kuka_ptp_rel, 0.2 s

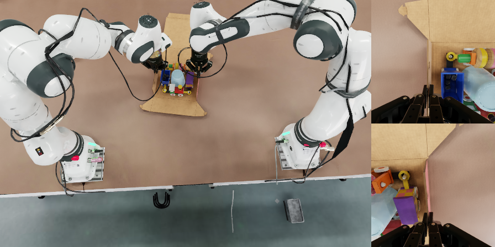R joints 29 29 20 -110 8 124 55, 336 -69 86, -35 1 -94, -19 -98 5, 5. L joints -64 17 16 -129 -4 143 -34, 374 146 89, 1 6 -100, -19 -98 -6, 6. Camera -255 16 1139, 31 0 -95, -6 -100 -1

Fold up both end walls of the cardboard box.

R: PTP_REL {A1 0.04, A2 -0.15, A3 -0.05, A4 -0.07, A5 -0.18, A6 -0.15, A7 0.05}
R: GRIP(5.8)
L: PTP_REL {A1 0.02, A2 0.04, A3 -0.01, A4 0.06, A5 -0.01, A6 -0.02, A7 0.01}
L: GRIP(6.0)
